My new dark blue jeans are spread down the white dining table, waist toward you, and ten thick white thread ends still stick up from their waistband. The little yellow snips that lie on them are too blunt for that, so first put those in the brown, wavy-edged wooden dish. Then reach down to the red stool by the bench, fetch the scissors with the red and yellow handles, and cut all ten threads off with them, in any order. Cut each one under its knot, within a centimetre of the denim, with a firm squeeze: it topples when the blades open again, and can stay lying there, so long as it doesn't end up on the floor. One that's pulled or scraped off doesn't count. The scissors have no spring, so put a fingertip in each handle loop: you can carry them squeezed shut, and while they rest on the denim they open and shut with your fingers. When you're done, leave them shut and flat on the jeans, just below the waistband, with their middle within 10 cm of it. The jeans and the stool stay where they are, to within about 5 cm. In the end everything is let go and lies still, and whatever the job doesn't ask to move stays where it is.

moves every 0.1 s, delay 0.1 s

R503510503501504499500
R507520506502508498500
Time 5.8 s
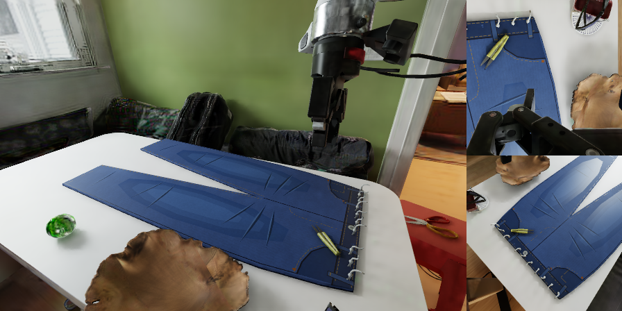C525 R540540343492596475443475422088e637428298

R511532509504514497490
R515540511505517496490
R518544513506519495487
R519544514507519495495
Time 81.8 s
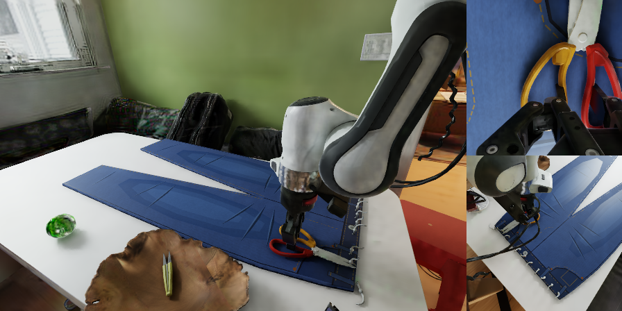C525 R535608355500600500452500413032e599453325

R501500501500501500531
R501500501500501500531
R501501500500500500531
R501503499500500500523
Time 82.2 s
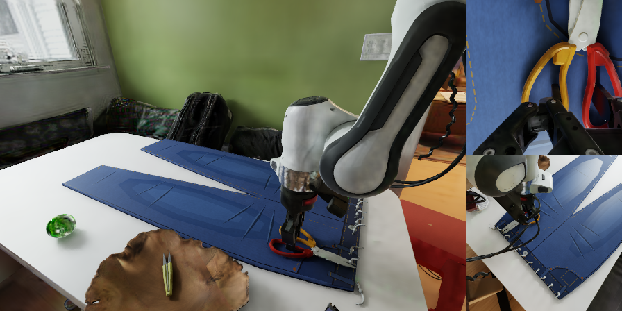C525 R535608355500600500451500413045e599453325

R501503498500499500514
R500503498
R500502499
R500502499
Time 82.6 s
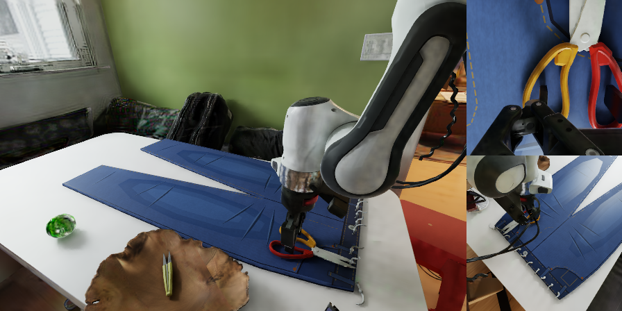C525 R535609355500600500450500413063e599453325

R500500499
R500498499
R500498499499499500492
R500498499499499500492
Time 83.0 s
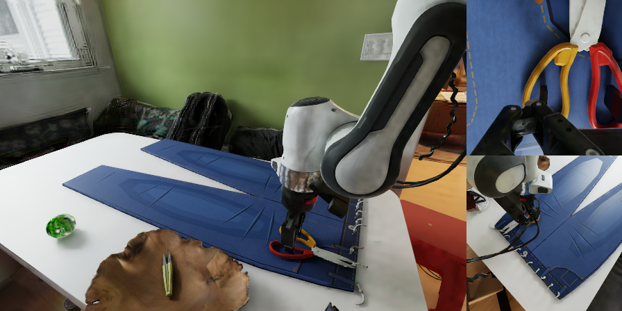C525 R535609355500600500451500413061e599453325

R500498499499499500483
R500498499499499500489
R500498499499499500483
R500498499499499500491
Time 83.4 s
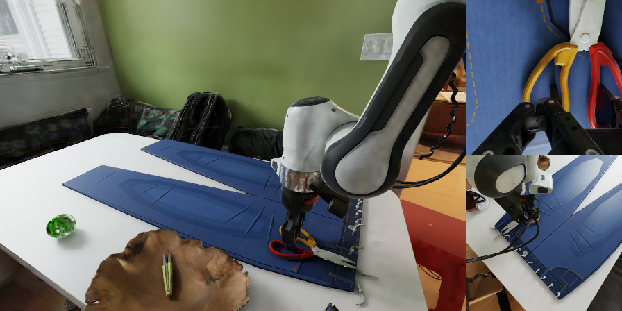C525 R535609355500600500451500413042e599453325

R500498499499499500488
R501498499500499500495
R501499500500499500494
hold
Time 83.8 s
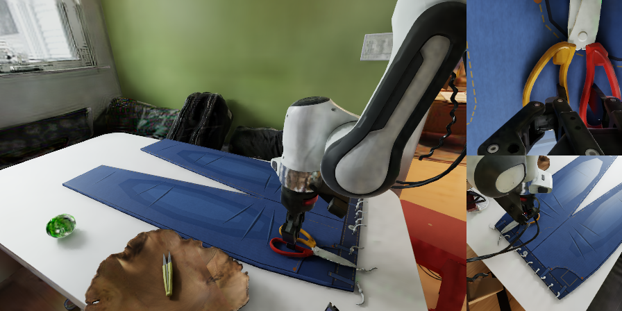C525 R535608355500600500451500413029e599453325

R501499499500499499494
R501499500500500499495
R501499500500500499474
R501499500500500499477
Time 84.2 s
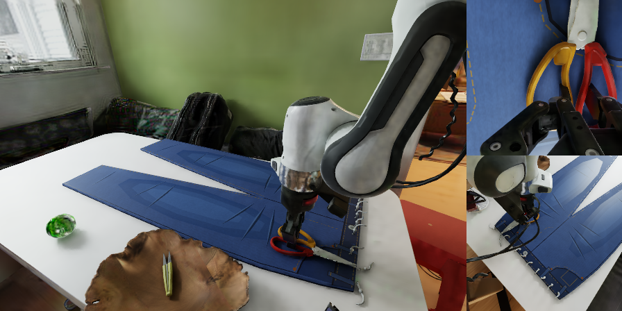C525 R535608355500600500451500413023e599453325

R501499500500500499477
R501499500500500500477
hold
hold
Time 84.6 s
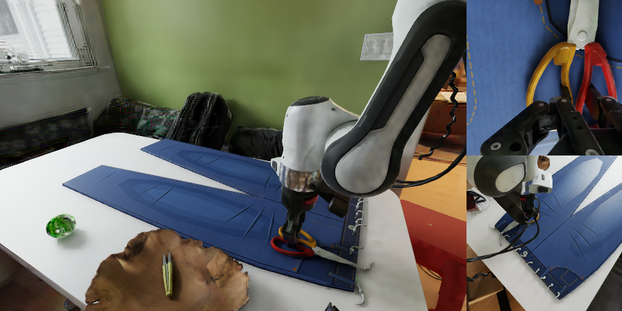C525 R535608355500600500451500413023e599452325

hold
R496497505
R492495511
R491496517
R492497520
R493500520
R494502517
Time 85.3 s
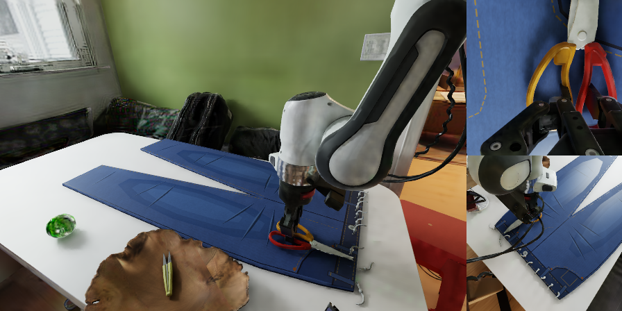C525 R534606359500600501451500413023e600452326

R495504513
R496506511
R496507510
R497508510
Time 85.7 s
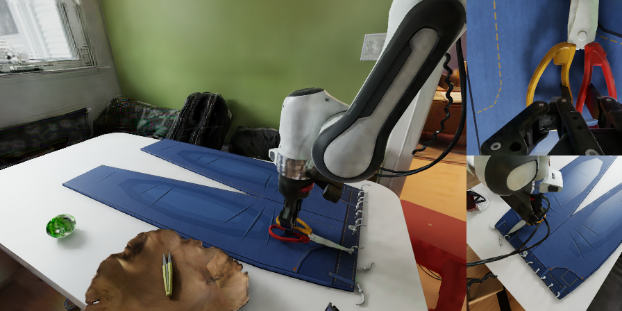C525 R535605363500600501451501413023e601452327

R496509510
R495509507
R494509505
R493509503
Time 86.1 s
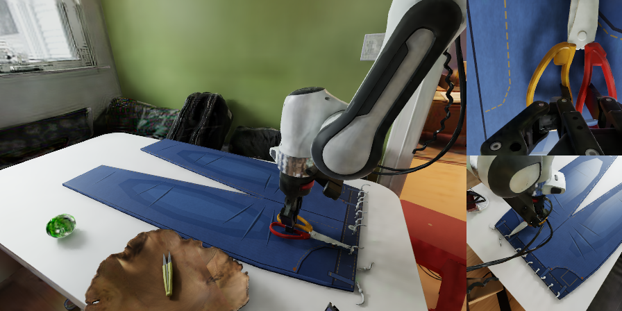C525 R536605365500600501451501413023e601452328

R493509502
R494509502
R494508501
R495506501
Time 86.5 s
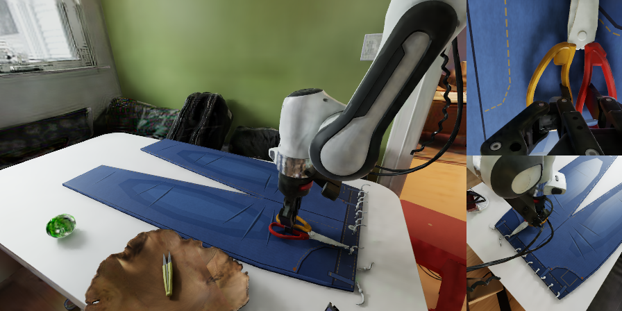C525 R535607366500600501451501413023e600454329

R496503500
hold
hold
R501498499
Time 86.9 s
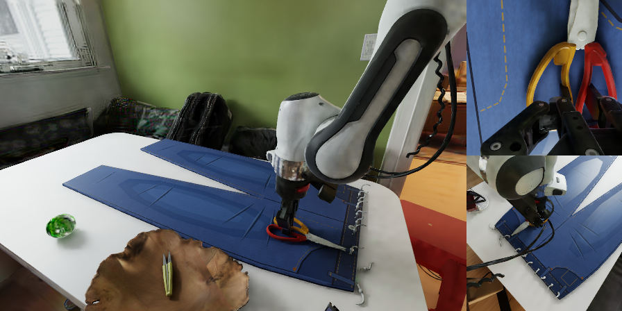C525 R534608366500600500451500413023e599455330

R502498499
R502498499
R502498499
R502498498
R502498498
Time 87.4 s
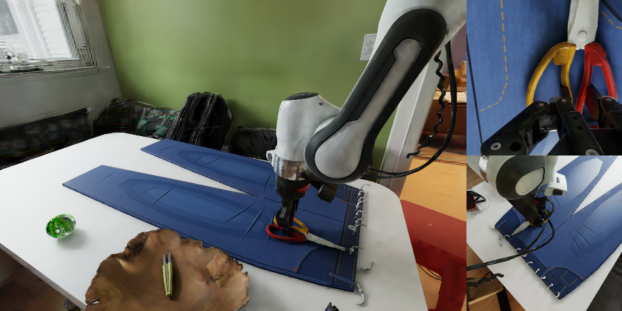C525 R534608366500600500451500413023e599455330

R502498498
R502498499
R502498499
R502498499
R502498499
R501498500
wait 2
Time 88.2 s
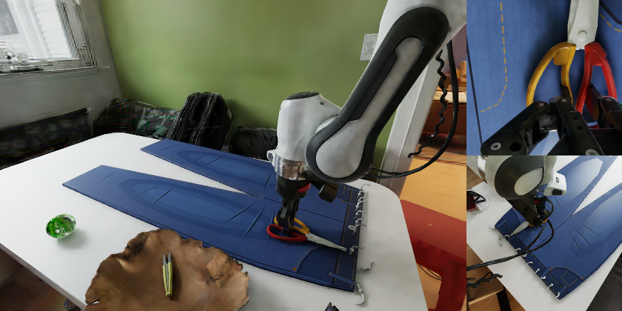C525 R534608366500600500451500413023e600455329

hold
hold
hold
R503503498500500500533
R507505496500500500533
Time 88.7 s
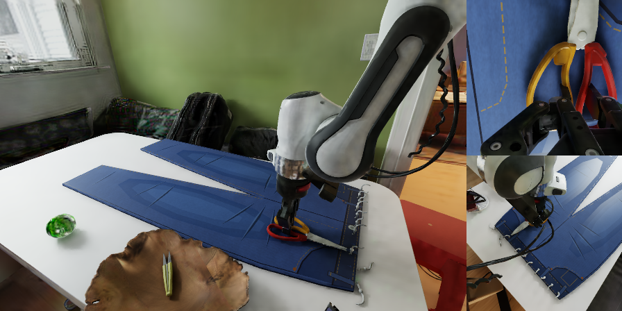C525 R534607366500600500451500413023e600454329

R512504493500500500533
R516503492500500500524
R517502491501500501514
R518502491501500501505
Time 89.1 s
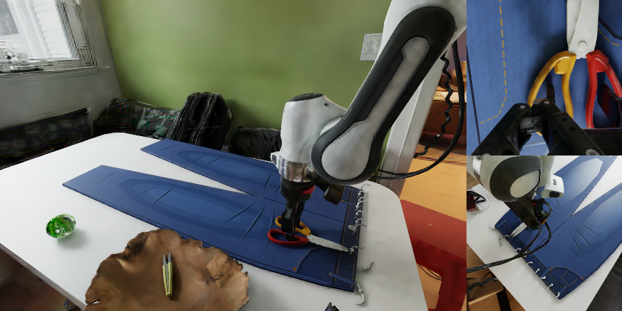C525 R537608364501600499451500413054e600454329

R515501493
R513501495
R508501498
R504501500
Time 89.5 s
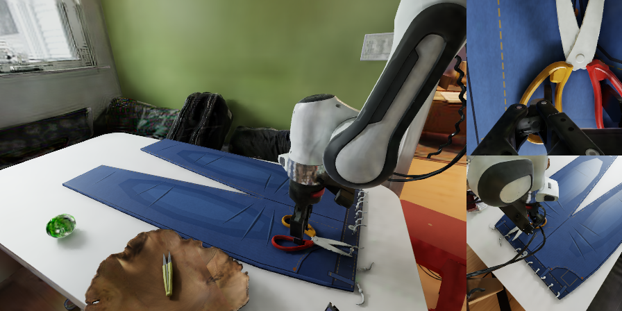C525 R542608361501600499451500413055e602452328

R502501502
R500501503
R500502503
R500502503
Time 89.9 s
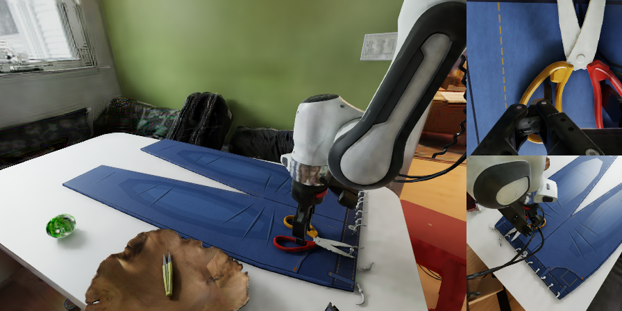C525 R542608360501600499451500413055e602451328

R497502504
R494502505
R492503504
R490502505
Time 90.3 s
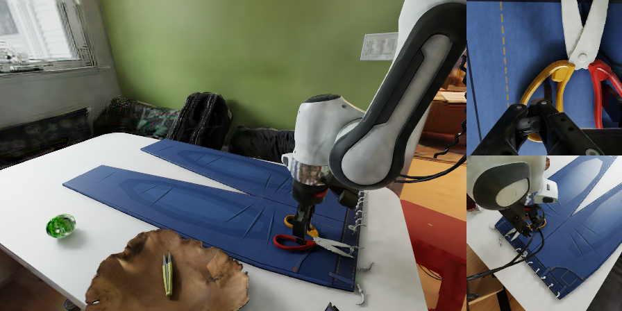C525 R542608361500600500451500413055e602451328

R488502507
R487502507
R489502505500499499510
R491503503499499499510
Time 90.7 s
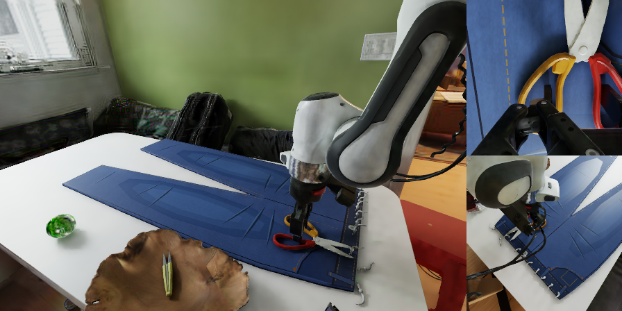C525 R541607362499600500450500413057e602451328

R494504502499499498506
R495505501
R495505500
R496505500
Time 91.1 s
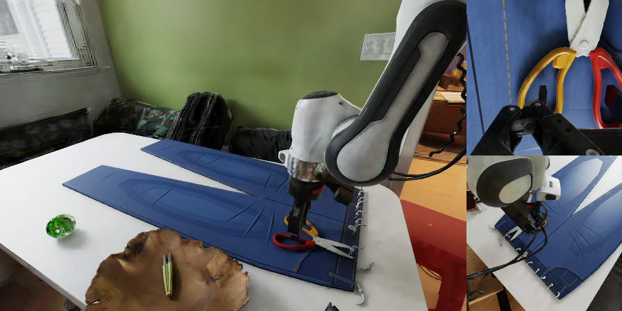C525 R540607363498600501451500413065e602451328

R496505500
R495505500
R495504500
R497503499
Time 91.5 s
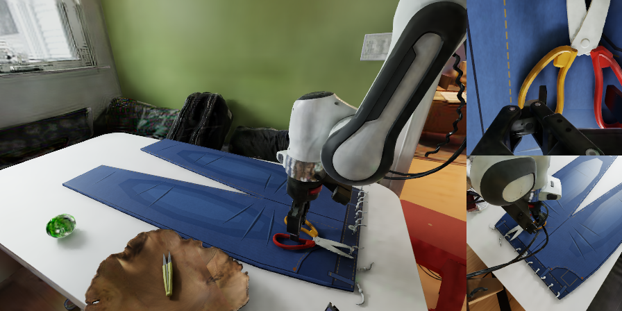C525 R540608363500600500451500413065e602452328

R498502499
hold
hold
hold
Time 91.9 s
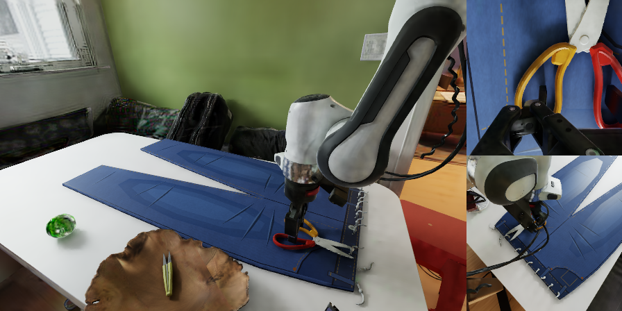C525 R539609363500600500451500413065e601453329

R501498500
R501498500
R501498500
R501498500
R501498500
R501498500
R501498500
R501498500
R501498500
R501498500
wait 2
R502500499
R502500499
R502500499
R502500499
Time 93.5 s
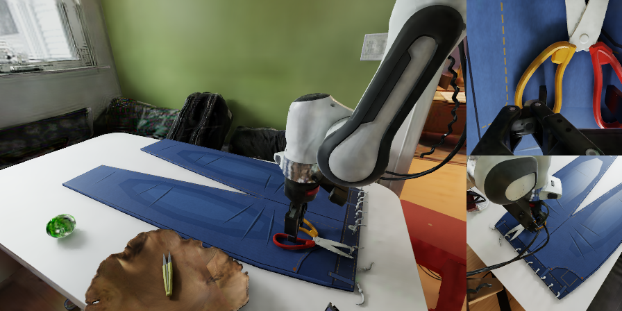C525 R538608363500600500451500413065e601453329

hold
hold
hold
hold
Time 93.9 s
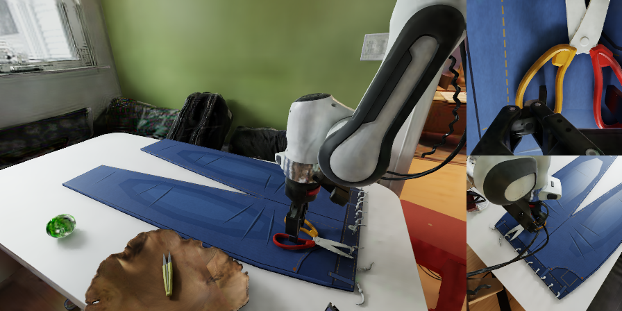C525 R539608363501600500451500413065e601453328

hold
R499500500500501500460
R499500500500501500460
R499500500500501500460
R499500500500500500460
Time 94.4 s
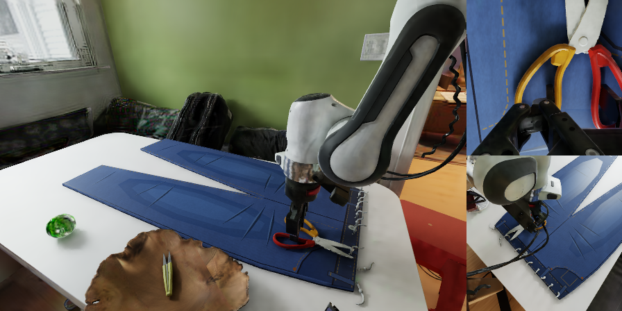C525 R539608363501600500451500413041e601453328

R500501501500500500460
R500501501500500500468
R501501501500500500469
R501501501500500500469
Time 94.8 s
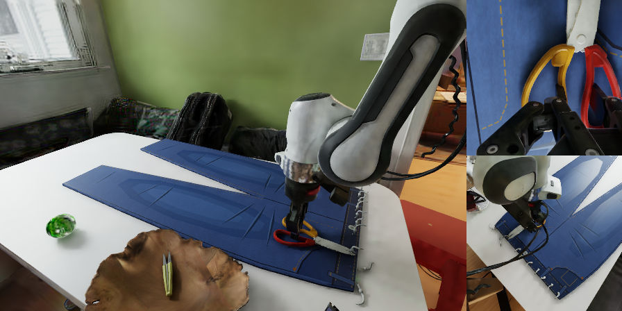C525 R539608363500600500451500413031e601453328

hold
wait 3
R500501501500500500534
R500501501500500500534
R500503501500500500534
